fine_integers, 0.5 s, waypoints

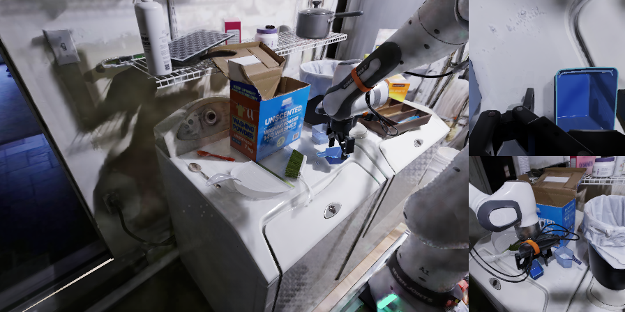R 397 -255 33, -9 -14 -99, -91 41 2, 86. Camera 17 517 567, 65 -48 -59, -58 -81 1
39698,-25544,3294,16219,-25130,1087,8611

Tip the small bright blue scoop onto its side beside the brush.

40405,-23314,2674,15156,-23537,3011,8633
